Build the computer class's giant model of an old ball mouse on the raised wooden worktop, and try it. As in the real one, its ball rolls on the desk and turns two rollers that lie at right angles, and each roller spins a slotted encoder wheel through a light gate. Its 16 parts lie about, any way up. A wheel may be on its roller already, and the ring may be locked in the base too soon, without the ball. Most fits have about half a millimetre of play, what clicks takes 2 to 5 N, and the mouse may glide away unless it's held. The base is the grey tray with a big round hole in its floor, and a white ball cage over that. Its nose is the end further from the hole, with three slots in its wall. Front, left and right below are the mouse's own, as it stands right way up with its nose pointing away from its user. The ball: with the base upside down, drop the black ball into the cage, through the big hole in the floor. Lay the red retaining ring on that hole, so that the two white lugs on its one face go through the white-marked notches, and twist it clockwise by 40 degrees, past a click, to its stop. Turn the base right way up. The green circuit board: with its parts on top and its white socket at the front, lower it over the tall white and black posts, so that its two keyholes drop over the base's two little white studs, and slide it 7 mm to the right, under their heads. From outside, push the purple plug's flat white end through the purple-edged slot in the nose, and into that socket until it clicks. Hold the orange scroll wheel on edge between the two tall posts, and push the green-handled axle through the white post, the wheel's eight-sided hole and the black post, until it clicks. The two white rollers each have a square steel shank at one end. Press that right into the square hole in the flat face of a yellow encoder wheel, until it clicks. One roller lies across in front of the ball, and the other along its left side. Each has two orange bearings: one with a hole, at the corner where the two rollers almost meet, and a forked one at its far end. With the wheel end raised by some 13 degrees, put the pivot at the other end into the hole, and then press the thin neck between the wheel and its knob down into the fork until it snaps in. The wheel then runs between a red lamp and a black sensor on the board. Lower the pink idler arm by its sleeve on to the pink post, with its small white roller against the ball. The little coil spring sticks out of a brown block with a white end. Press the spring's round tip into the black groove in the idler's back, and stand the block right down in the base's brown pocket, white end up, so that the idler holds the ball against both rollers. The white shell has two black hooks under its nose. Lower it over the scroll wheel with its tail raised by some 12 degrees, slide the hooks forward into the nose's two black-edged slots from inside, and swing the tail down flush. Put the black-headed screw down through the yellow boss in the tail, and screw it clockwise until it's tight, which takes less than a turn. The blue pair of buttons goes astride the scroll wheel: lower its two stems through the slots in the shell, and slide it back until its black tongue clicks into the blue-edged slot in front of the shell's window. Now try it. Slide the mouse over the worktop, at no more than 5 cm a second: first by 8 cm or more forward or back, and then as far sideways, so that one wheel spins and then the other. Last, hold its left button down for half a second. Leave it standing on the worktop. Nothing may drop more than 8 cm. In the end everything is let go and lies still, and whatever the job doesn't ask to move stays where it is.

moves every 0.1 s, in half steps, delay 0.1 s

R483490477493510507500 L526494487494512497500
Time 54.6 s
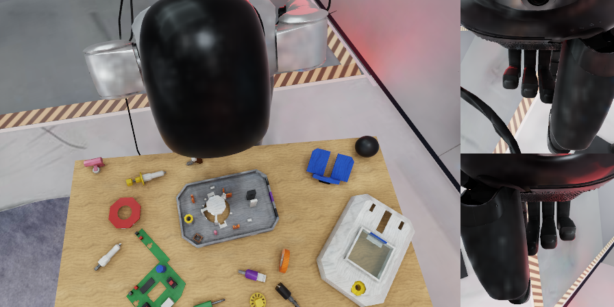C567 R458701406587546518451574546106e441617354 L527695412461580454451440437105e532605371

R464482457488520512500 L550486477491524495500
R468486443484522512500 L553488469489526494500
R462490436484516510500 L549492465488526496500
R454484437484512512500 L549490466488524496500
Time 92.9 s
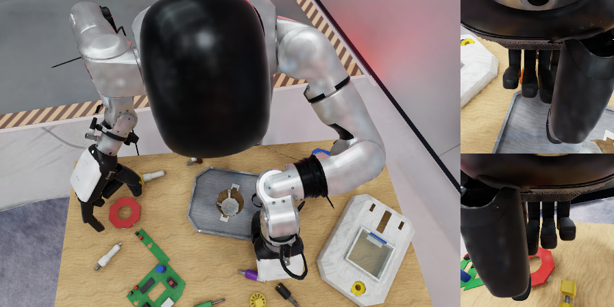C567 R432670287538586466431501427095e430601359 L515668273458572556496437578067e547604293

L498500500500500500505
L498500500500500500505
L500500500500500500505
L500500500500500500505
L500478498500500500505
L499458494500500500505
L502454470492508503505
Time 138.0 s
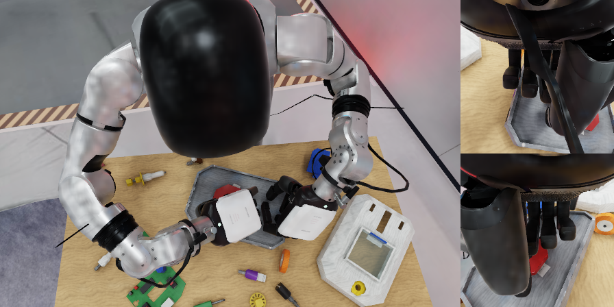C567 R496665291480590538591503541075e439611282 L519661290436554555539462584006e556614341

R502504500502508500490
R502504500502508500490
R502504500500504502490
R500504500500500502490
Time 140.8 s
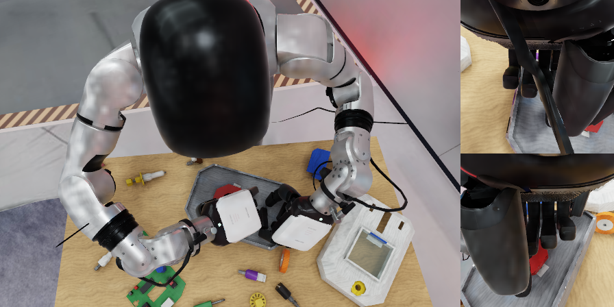C567 R496665291480590539592503540075e439612282 L518664287443554562549461578006e557615334

L502514502
L503514505502500498500
L505514505505498497500
L505512505505498497500
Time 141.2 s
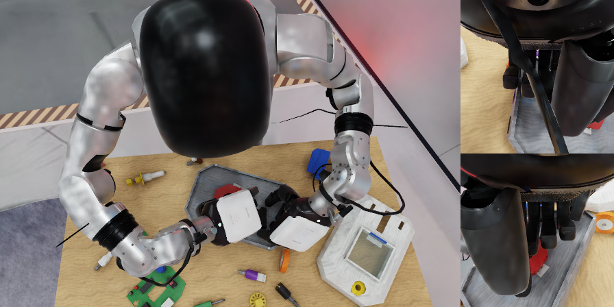C567 R496665291480590540592503540075e439611282 L518665288445554564551461577006e557615333

L503512506
L503510506
L505510509
L505510509
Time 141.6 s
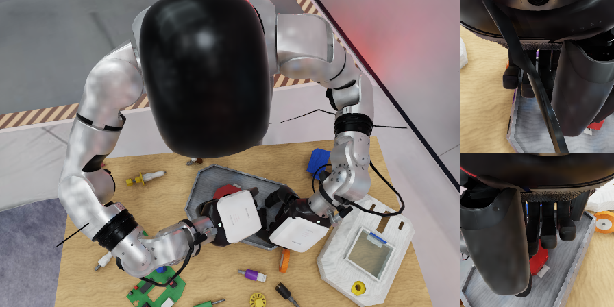C567 R496665291480590540592504539075e439611282 L518665287445554564551461577005e557615333

L505510507
L505510509
L505510509
L505510507
L505510509
L505510509
L505510507
L505510509
R500500500500502498490 L505510509
L505510507
R502498498 L505510509
R502498498500502498490 L505510509
R502500498500504498490 L505510509
L505510509
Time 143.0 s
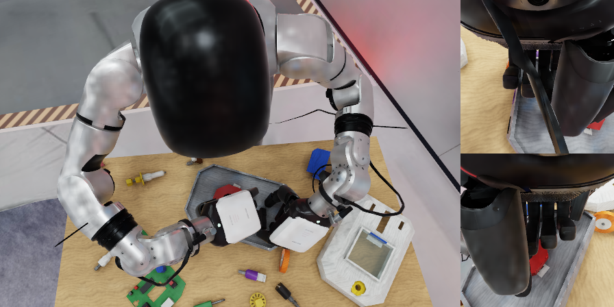C567 R496665291480590540592503538074e438612282 L518665287445554564551461577005e557615333

R502500498498504500490 L505510509
R502500498500506500490 L505510507
R502502498 L505510509
L505510509
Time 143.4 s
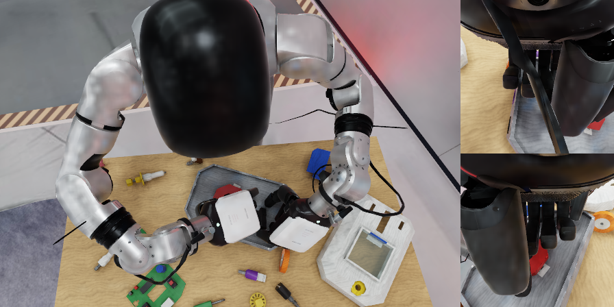C567 R496665291481590540593503537074e438612283 L518665287445554564551461577005e557615333

R500502498 L505510509
R498502498 L505510509
R498504500 L505510509
R498504500500500502490 L505510509
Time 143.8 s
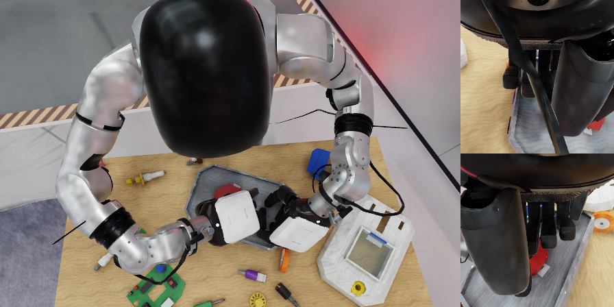C567 R496665291482590540593502536074e437612283 L518665287445554564551461577005e557615333

R498504500 L505510509
R498504500 L505510509
R498504500 L505510509
R498504500 L505510509
R498504500 L505510509
R498504500 L505510509
R498504500 L505510509
R498504500 L505510509
R498504500 L505510509
R498504500 L505510509
R498504500 L505510509
R498504500 L505510509
R498504500 L505510509
R498502500500500500508 L505510509
R500502500 L505510509
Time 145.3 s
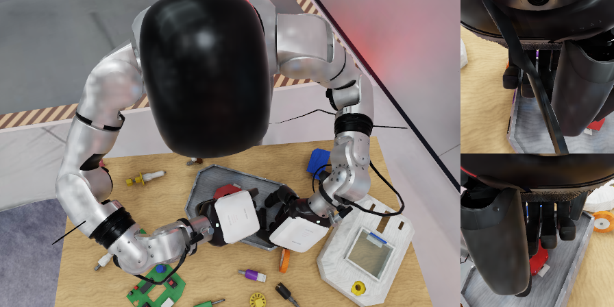C567 R496665291482590540593502536074e437612283 L518665287445554564551461577005e557615333

R500502500500500500514 L505510509
R500502500500500500506 L505510509
L505510509
L505510509
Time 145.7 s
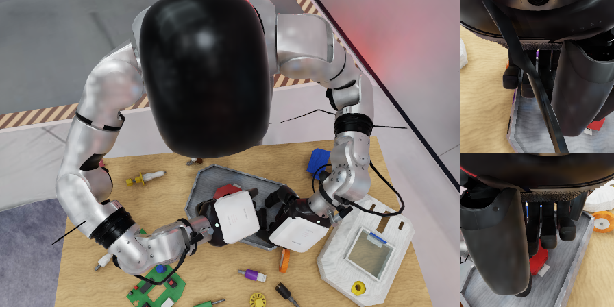C567 R496665291482590541593502536075e437612283 L518665287445554564551461577005e557615333

L505510509
L505510509
L505510509
R500500500500500500510 L505510509
R500500500500500500510 L505510509
R500500500500500500513 L505510509
R500496502500500500511 L505510509
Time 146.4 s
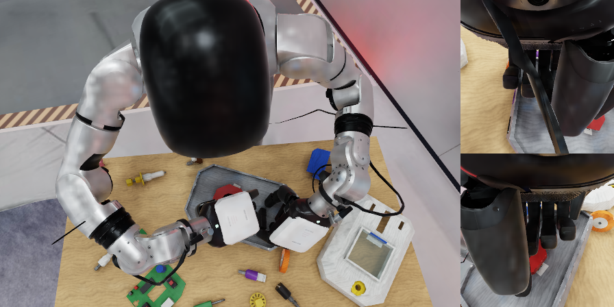C567 R496665291482590540593502536078e437612283 L518665287445554564551461577005e557615333

R499496504500500500515 L505510509
R499496506500498500512 L505510509
R499496504502498498508 L505510509
L505510509
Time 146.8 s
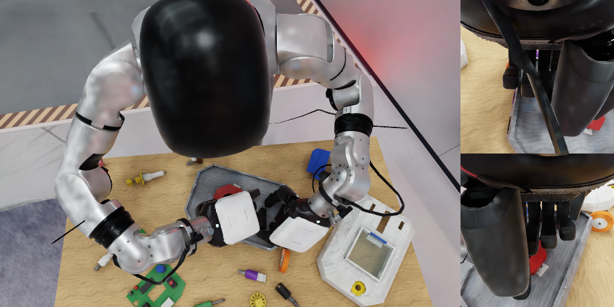C567 R496665291482590540594503535091e437612283 L518665287445554564551461577005e557615333

L505510509
R504496503 L505510509
R504498501 L505510509
L505510509
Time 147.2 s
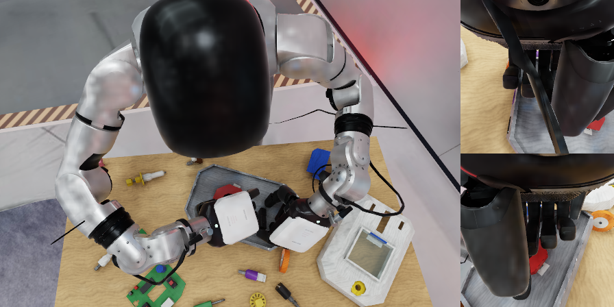C567 R496665291482590541593502536091e437612283 L518665287445554564551461577005e557615333

L505510509
L505510509
L505510509
L505510509
L505510509
L505510509
L505510509
R501492504500500500486 L505510509
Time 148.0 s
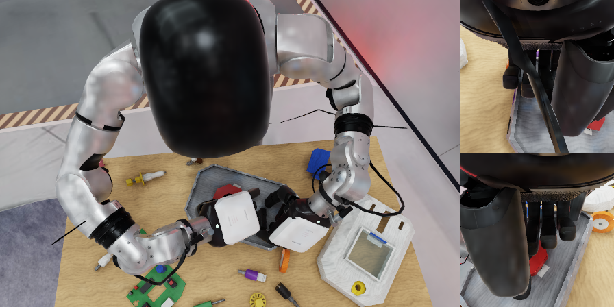C567 R496665291483590541593502536091e437612283 L518665287445554564551461577005e557615333

R505486507500500500486 L505510509
R505486505500500500478 L505510509
R502492502500502500486 L505510509
R498496500500502500480 L505510509
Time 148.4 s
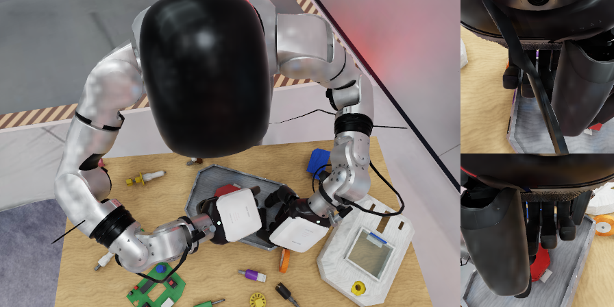C567 R497663292483590540593502536071e437611283 L518665287445554564551461577005e557615333

R498496500500502500487 L505510509
R500498500502502500481 L505510509
R502498500502502500487 L505510509
R500506500502502500495 L505510509
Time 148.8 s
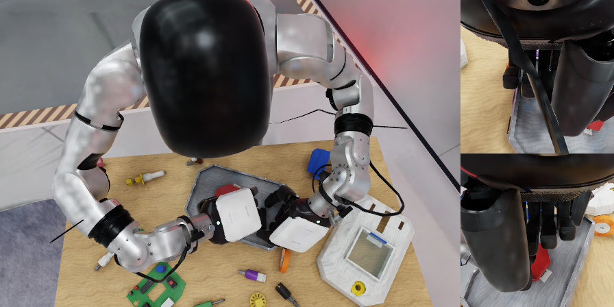C567 R497663292483590540593502536042e437611283 L518665287445554564551461577005e557615333

R500512500 L505510509
R498512500 L505510509
R494516499497500504500 L505510509
R492516499499500506500 L505510509
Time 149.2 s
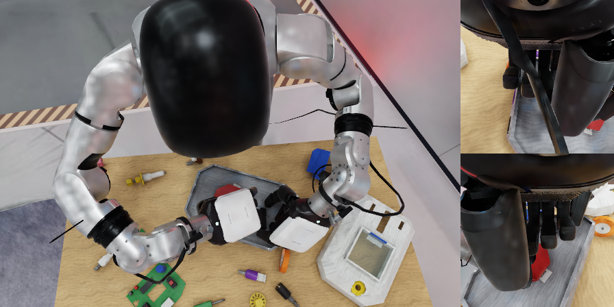C567 R497663292484590541593500536038e437611283 L518665287445554564551461577005e557615333

R490518499499502508500 L505510509
R490518499499504508500 L505510509
R492518499499506508500 L505510509
R492518499499510508500 L505510509
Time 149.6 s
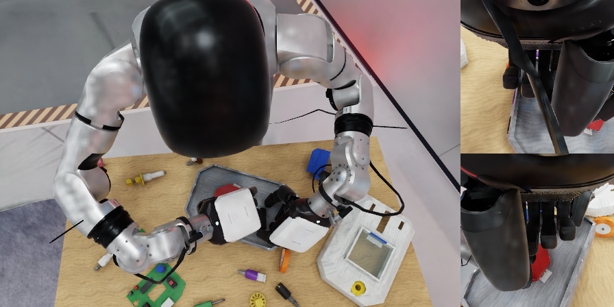C567 R497663292484590540593500536038e437611283 L518665287445554564551461577005e557615333

R492518499501512508500 L505510509
R492516499501514506500 L505510509
R492516501501514506500 L505510509
R492516501499516506500 L505510509
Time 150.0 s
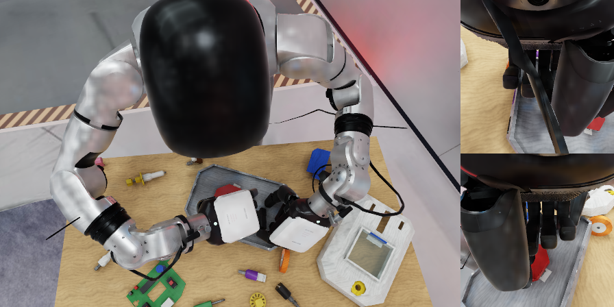C567 R497663291486590542595500531038e435611284 L518665287445554564551461577005e557615333

R490518503499516508500 L505510509
R489518505499518508500 L505510509
R489518505501518508500 L505510509
R489516507501516506500 L505510509
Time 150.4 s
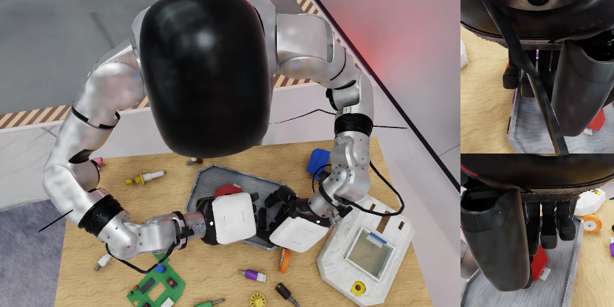C567 R497663290491590543598500520038e431611287 L518665287445554564551461577005e557615333

R489516509501516506500 L505510509
R488516510501510506500 L505510509
R488518512501502508500 L505510509
R486518514501498508500 L505510509
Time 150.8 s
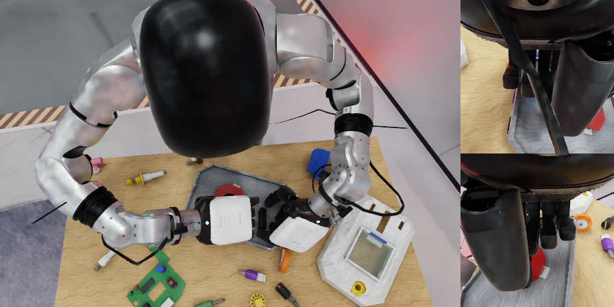C567 R498663290495590543599500511038e428611289 L518665287445554564551461577005e557615333

R486518514501498506500 L505510509
R488516514503496506500 L505510509
R486518512503496506500 L505510509
R486518514503496508500 L505510509
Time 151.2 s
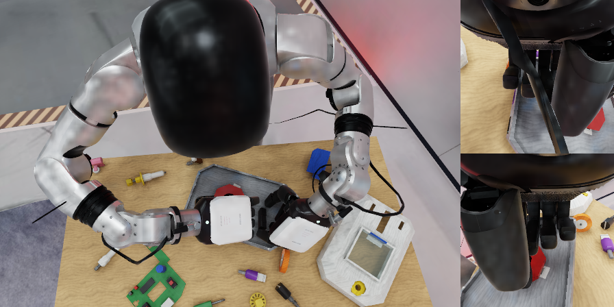C567 R498663290495590543599500511038e428611289 L518665287445554564551461577005e557615333

R488516512503498506500 L505510509
R486518512503498508500 L505510509
R486518512503498506500 L505510509
R486518512503498506500 L505510509
R486518512501498506500 L505510509
R486518512501498508500 L505510509
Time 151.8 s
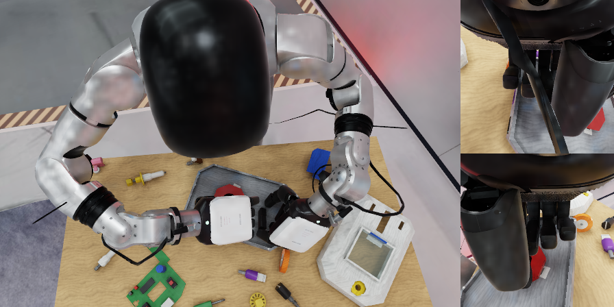C567 R498663290495590543599500511038e428611289 L518665287445554564551461577005e557615333

R486518512501498508500 L505510509
R486518512503498508500 L505510509
R486518512503498506500 L505510509
R486518512503498506500 L505510509
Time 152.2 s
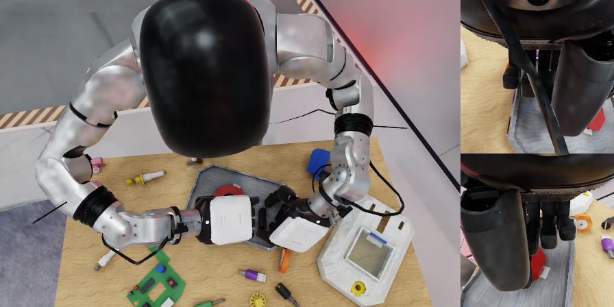C567 R498663290495590543599500511038e428611289 L518665287445554564551461577005e557615333

R489514507 L505510509
R492512503501500504500 L505510509
R492510501 L505510509
R492510499 L505510509
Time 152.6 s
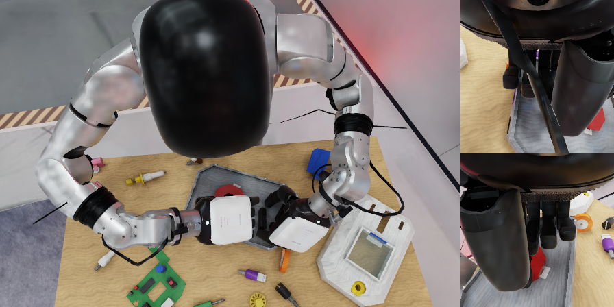C567 R498663290495590543599500511038e428611289 L518665287445554564551461577005e557615333

R492512499499504504500 L505510509
R490512497499504504500 L505510509
R491512495497504506500 L505510509
R489512494497504506500 L505510509
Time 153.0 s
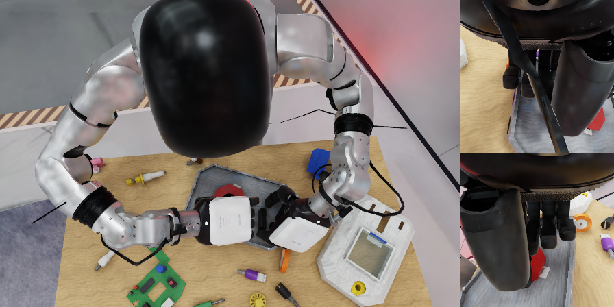C567 R498663290496590544599499510038e428611289 L518665287445554564551461577005e557615333

R489512492497506506500 L505510509
R489512492497506506500 L505510509
R489514492497506506500 L505510509
R489512492497506506500 L505510509
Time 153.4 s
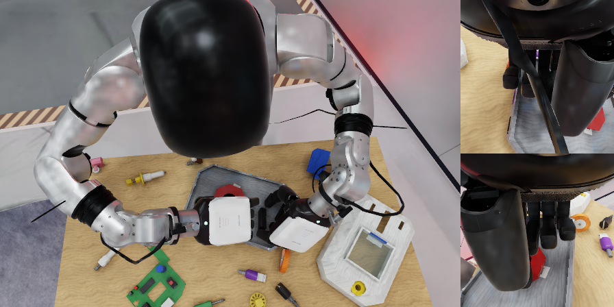C567 R498663289497590544600499508038e427611290 L518665287445554564551461577005e557615333

R489512492497506506500 L505510509
R489512494497508506500 L505510509
R488512496497508506500 L505510509
R488512498499508506500 L505510509
